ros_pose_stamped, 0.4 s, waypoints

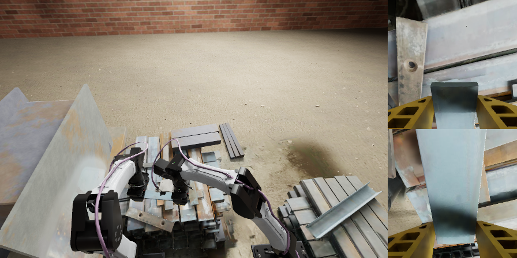R 232 96 84, -2 -2 -100, 99 -15 -2, 39. L 259 278 86, -2 2 -100, 99 -14 -2, 39. Camera -110 63 858, 70 -4 -71, -7 -100 -1
right_pose: {position: {x: 0.2318, y: 0.0958, z: 0.0842}, orientation: {x: 0.757, y: 0.654, z: -0.015, w: 0.001}}
right_gripper: {position: 0.0389}
left_pose: {position: {x: 0.2592, y: 0.2776, z: 0.0863}, orientation: {x: -0.757, y: -0.654, z: -0.001, w: 0.014}}
left_gripper: {position: 0.0389}

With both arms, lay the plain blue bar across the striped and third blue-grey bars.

right_pose: {position: {x: 0.3316, y: 0.0274, z: 0.0892}, orientation: {x: 0.659, y: 0.752, z: -0.006, w: -0.001}}
right_gripper: {position: 0.0000}
left_pose: {position: {x: 0.3111, y: 0.2064, z: 0.0875}, orientation: {x: -0.662, y: -0.749, z: 0.003, w: -0.002}}
left_gripper: {position: 0.0000}
